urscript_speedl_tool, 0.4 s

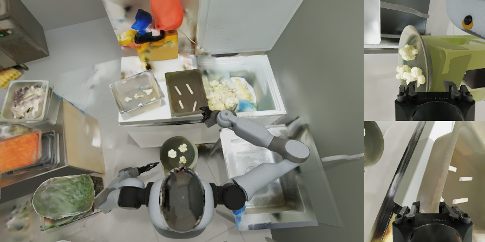R 145 1109 525, -35 76 54, -40 -65 65, 38. L -198 1579 228, 79 47 39, -42 88 -21, 60. Camera 1212, 1 93 37, 100 -1 0

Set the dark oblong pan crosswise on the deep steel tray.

speedl(in_tool([-0.002, 0.099, -0.112, 0.03, 0.01, 0.00]), a=5) # right
rq_move(255) # right
speedl(in_tool([0.000, 0.000, 0.000, 0.00, 0.00, 0.00]), a=5) # left
rq_move(106) # left
